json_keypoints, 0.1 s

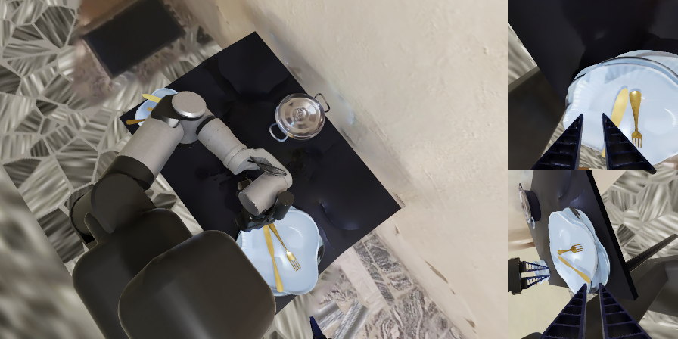R 172 -269 130, 36 66 -65, -31 -58 -76, 18. L 204 39 110, -23 -9 -97, 92 -34 -19, 27. Camera 164 -13 1098, 15 19 -97, 78 -62 0
{"right": {"points": [128.3, -348.5, 208.3, 177.5, -258.0, 144.0, 165.9, -279.7, 115.5]}, "left": {"points": [232.1, 49.8, 226.4, 225.4, 30.9, 105.9, 182.5, 46.6, 114.8]}}

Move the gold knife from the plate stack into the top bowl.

{"right": {"points": [128.1, -348.5, 208.2, 177.5, -257.8, 144.2, 165.7, -279.9, 115.2]}, "left": {"points": [232.9, 19.4, 221.9, 224.7, -3.5, 102.2, 183.0, 13.3, 110.6]}}
